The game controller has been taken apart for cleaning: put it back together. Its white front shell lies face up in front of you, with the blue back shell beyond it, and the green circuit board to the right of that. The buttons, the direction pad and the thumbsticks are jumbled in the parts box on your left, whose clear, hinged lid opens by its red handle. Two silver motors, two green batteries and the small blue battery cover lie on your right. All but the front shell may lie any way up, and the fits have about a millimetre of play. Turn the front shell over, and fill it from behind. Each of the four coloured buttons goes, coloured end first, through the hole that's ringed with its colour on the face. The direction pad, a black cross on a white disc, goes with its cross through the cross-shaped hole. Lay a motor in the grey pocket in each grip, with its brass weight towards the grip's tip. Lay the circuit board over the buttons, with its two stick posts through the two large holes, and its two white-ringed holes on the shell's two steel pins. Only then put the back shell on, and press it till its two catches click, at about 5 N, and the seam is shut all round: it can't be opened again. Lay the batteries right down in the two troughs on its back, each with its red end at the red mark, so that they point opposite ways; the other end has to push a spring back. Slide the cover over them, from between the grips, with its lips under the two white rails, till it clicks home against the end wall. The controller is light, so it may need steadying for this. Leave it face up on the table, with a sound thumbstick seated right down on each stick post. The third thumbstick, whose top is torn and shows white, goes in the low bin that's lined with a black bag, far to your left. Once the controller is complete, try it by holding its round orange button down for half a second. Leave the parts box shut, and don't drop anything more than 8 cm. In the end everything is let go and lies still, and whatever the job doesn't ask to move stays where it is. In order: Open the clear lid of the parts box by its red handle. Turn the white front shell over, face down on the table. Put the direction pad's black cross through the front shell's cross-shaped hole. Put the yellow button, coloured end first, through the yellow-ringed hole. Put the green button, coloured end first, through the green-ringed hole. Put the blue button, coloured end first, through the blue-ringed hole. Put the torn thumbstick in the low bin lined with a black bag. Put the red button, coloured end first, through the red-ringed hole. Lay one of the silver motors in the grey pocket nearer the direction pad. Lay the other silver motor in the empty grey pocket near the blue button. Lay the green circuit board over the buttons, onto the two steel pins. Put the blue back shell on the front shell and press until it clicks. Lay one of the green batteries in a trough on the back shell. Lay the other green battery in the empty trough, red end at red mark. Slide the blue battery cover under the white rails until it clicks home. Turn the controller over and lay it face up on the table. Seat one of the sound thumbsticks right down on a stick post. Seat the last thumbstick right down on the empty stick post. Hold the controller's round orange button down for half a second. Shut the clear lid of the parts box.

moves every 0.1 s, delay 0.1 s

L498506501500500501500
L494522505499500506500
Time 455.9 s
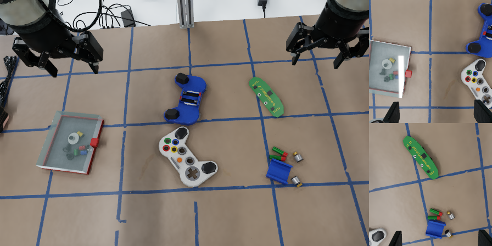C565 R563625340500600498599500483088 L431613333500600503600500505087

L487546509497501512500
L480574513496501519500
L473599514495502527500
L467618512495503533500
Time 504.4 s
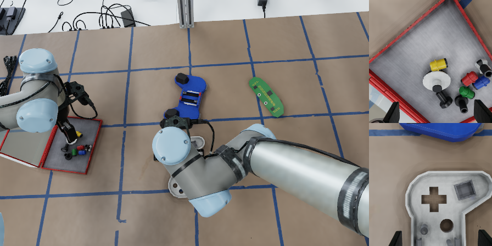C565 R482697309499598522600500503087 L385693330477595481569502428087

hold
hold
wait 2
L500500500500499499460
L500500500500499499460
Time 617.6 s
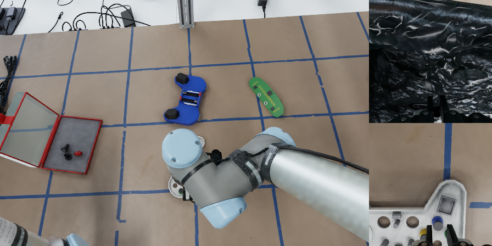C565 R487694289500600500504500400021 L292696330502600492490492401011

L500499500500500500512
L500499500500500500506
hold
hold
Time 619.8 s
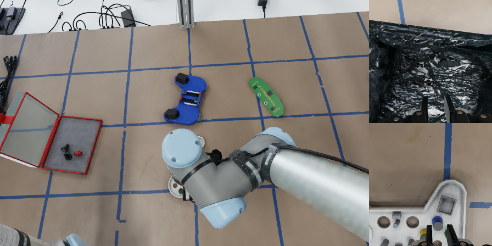C565 R487694289500600500504500400021 L292664331502600492490492401023

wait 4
L513499503
L547492508501499501500
L597483511502498502500
L650475508503496502500
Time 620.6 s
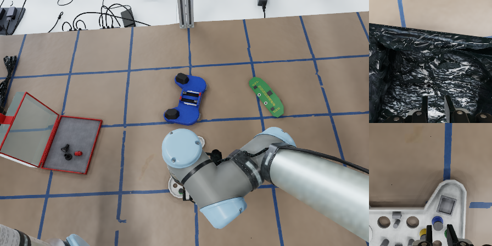C565 R487694289500600500504500400021 L296664331502600492490492401023

L632479505502497502500
L600485500501497501500
L619487489502497502500
L645489475502496502500
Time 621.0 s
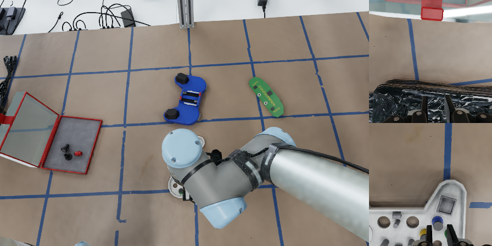C565 R487694289500600500504500400021 L326658333501600494493494400023

L625492477502497501500
L638495464502496501500
L599498470502497501500
L598501464502497501500
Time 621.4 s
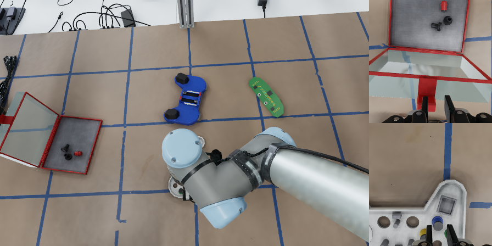C565 R487694289500600500504500400021 L357656328499600495496495400023

L579503467502498501500
L558503474
L537503483
L521502490
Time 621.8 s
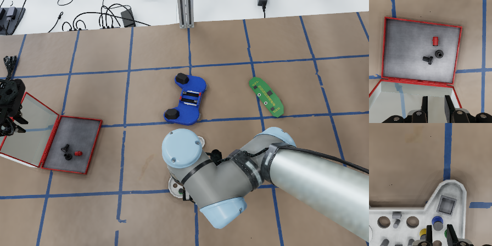C565 R487694289500600500504500400021 L376656321499600497498497400023

L511501495
L506501498
L503501499
hold
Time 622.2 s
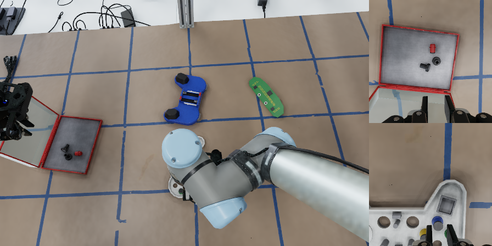C565 R487694289500600500504500400021 L380657319499600497498497400023

hold
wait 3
L501506501
L505522504
L513545506500499500500
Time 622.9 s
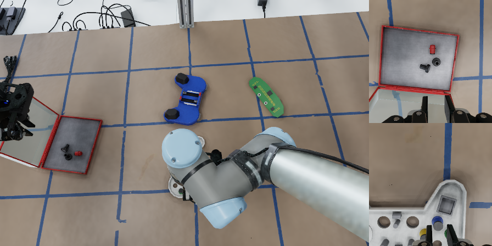C565 R487694289500600500504500400021 L380657319499600498498498400023

L522570506501498500500
L530588503501497500500
L537598497502497500500
L539598490502497500500
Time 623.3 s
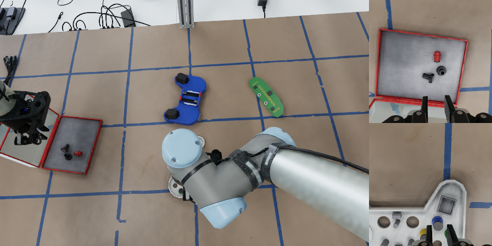C565 R487694289500600500504500400021 L385671321498600498499498400023

L538587486501497500500
L531568485
L521545488
L513527492
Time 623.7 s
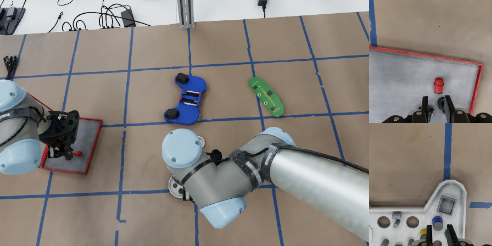C565 R487694289500600500504500400021 L394692318498600499502500400023

L507514495
L503507498
L502503499
L501502499
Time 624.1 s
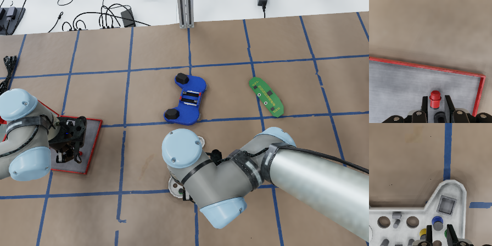C565 R487694289500600500504500400021 L396697317498600499502500400023

hold
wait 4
L499502500501502500500
L500505500501503500500
L500507501501504500500
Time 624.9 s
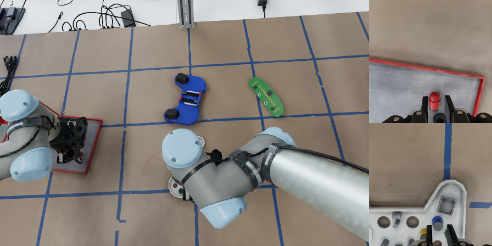C565 R487694289500600500504500400021 L396698317498600499502499400023

L500506501500504500500
L499507500
L499507500
L499507500
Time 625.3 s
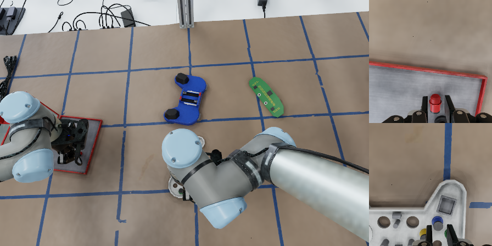C565 R487694289500600500504500400021 L396699317498600500499500400023

L499507500
L500506500
L500506500
L500505500
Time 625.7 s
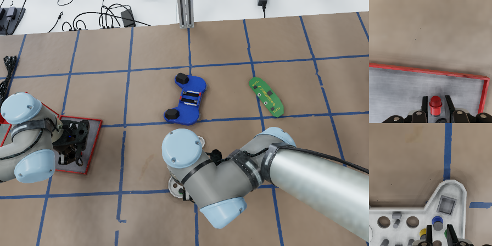C565 R487694289500600500504500400021 L396701317499600500498500400023

L500505500
L500504500
L500504500
L500504500
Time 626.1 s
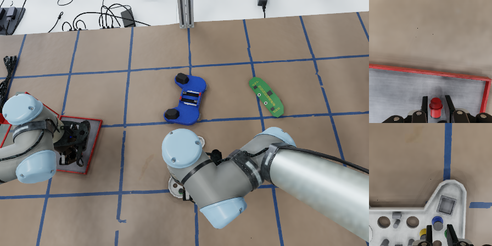C565 R487694289500600500504500400021 L396702317499600500498500400023

L499504500
L499504500
L499504500
L499504500
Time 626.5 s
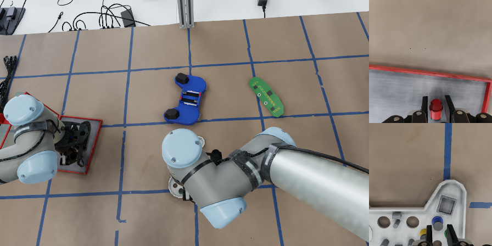C565 R487694289500600500504500400021 L396703317499600500498500400023

L500504500
L500504500
L500503500
L499502500
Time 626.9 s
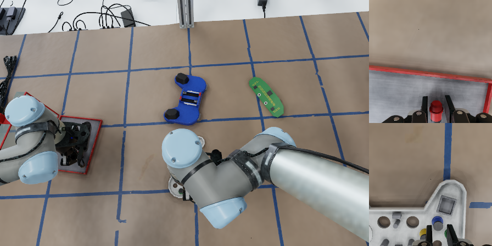C565 R487694289500600500504500400021 L396704317499600500498500400023

hold
hold
hold
L500500500500500500476
L500500500500500500476
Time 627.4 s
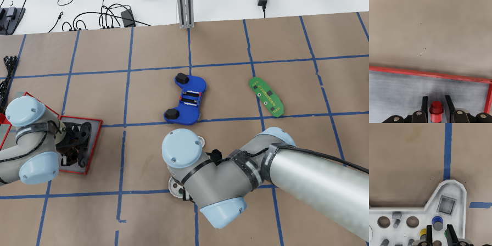C565 R487694289500600500504500400021 L396704317498600500498500400023

L500500500500500500476
hold
L500500500500500500483
L500500500500500500483
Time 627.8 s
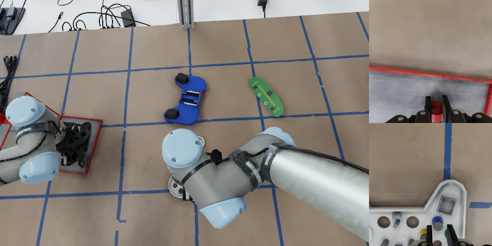C565 R487694289500600500504500400021 L396704317498600500498500400016

R495496508501504504500 L500500500500500500483
R482486530503512513500
R466468562505522527500
R456445594508531539500
R463451582507527534500
R466436594508528538500
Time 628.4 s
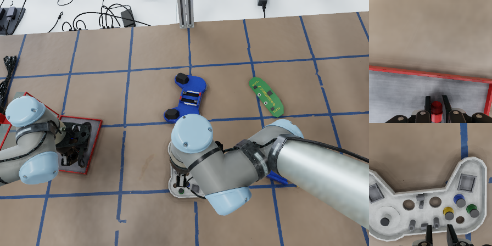C565 R480687301482598505488503401021 L396704317498600500498500400016

R475431592508525537500
R482436580507521533500
R489451558505514524500
R495468536503508515500
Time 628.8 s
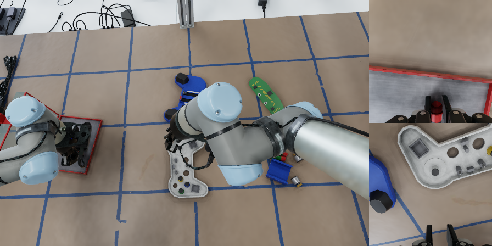C565 R473672322456588518466502406021 L396704317498600500498500400016

R498483519502504508500
R499492510501502504500
R499496505
R499499503
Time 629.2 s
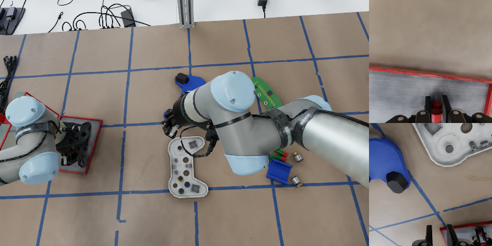C565 R472667328449583522461500408021 L396704317498600500498500400016

hold
hold
hold
hold
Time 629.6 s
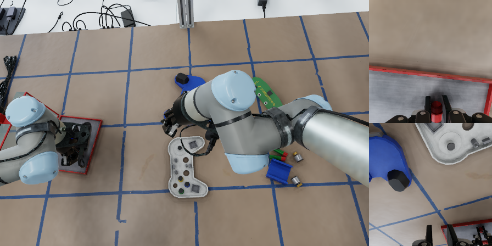C565 R472666329448583522461500408021 L396704317498600500498500400016

hold
L500494500
L500488500
L500482500
L499477502
L499477502
L500480501499493497490
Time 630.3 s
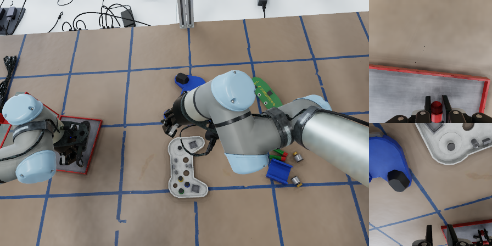C565 R472666329448583522461500408021 L396701317499600499498499400016

L500483501496486495490
L500486501495479492490
L500488501493475490490
L501489501492473490490
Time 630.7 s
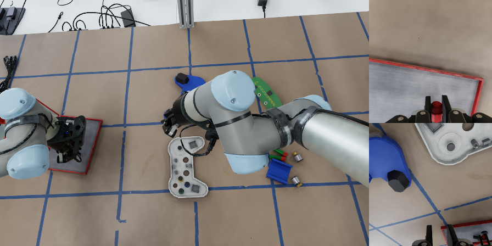C565 R472667329448583522461500408021 L396697316502600497507496400016

L501490501492472489490
L501490501492471489490
L501491501492471489490
L501493501494478492490
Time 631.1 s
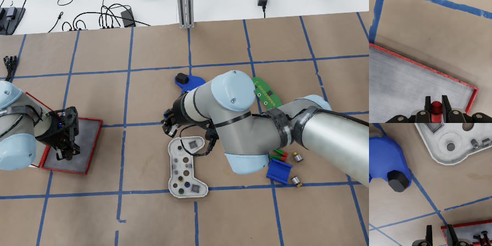C565 R472667329448583522461500408021 L396695316513599492529488405016

L500495501495485494490
L500497501497491497490
L500498501499496498490
hold
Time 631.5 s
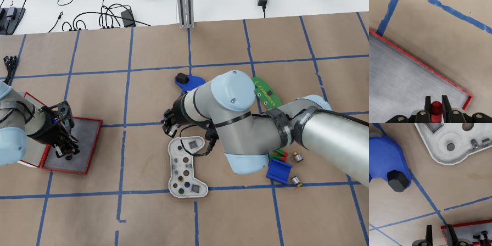C565 R472667329448583522461500408021 L397694316520598490542482411016

hold
hold
L500499501500499500490
L503499501499498500490
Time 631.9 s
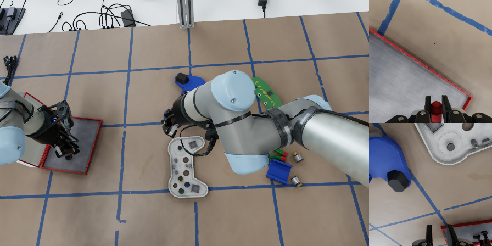C565 R472666329448583522461500408021 L397694317521597490543482412016

L507500502498495499490
L512500503496491497490
L519500504495488496490
L524500505493484494490
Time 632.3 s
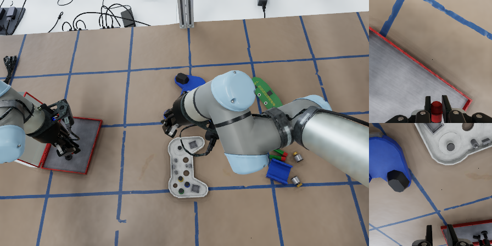C565 R472666329448583522461500408021 L398693317522597490547480414016

L529500506491480493490
L534500507489477493490
L538499507486474492490
L542498508484471492490
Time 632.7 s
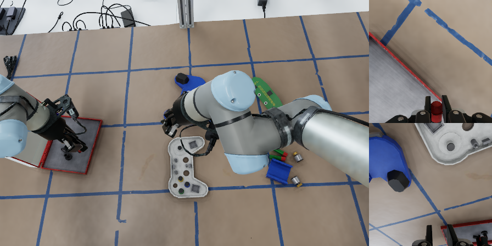C565 R472666329448583522461500408021 L404693319529595487558472424016

L546497508481469492490
L549495508479467492490
L551494508476465492490
L553492508474464492490
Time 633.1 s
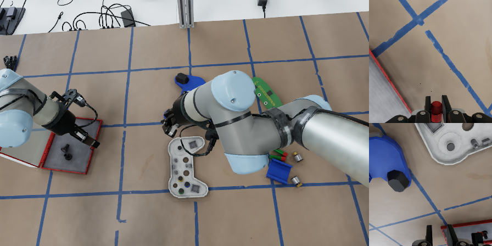C565 R472666329448583522461500408021 L415692321540590483573457446016

L554491508471463492490
L555489508469463493490
L556488507467463494490
L556487507465463495490
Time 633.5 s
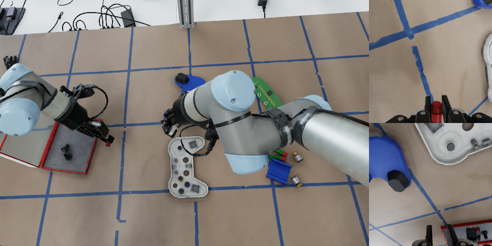C565 R472666329448583522461500408021 L427690323552582477581444482016

L555486507463464496490
L554485507462465497490
L553485508461467498490
L551484508460468499490
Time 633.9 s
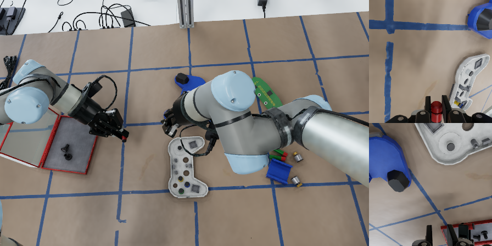C565 R472666329448583522461500408021 L440687325564572472577441525016

L550484508460470499490
L547484508460472500490
L545485507461474501490
L541486507463476501490
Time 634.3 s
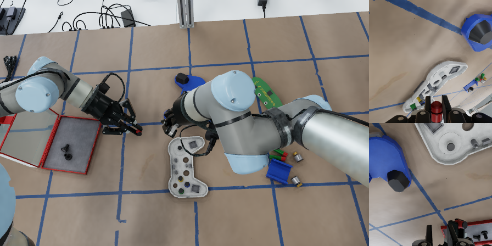C565 R472666329448583522461500408021 L452683327573561468565455561016

L538487507465478502490
L535488507467481502490
L531489506470483502490
L527490505474486501490
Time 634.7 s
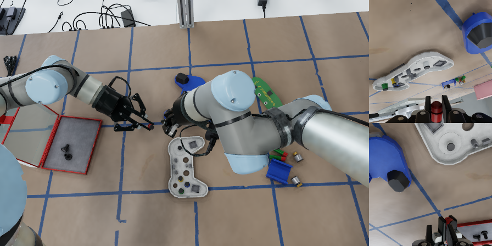C565 R472666329448583522461500408021 L461679329579551465551477583016

L523492504478488501490
L518494503482491501490
L513496502487494501490
L509498501492496501490
